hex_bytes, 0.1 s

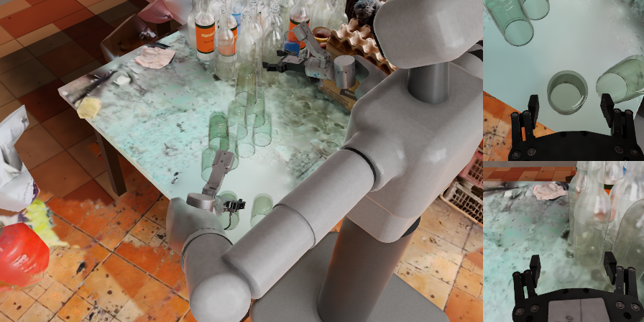R 117 980 1247, -76 28 59, 62 2 79, 70. L -26 1038 745, 21 70 68, 96 0 -29, 69. Camera 1176, 1 76 64, 100 -2 0

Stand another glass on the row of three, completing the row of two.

8008008008008008000007E77EC84C800800800000
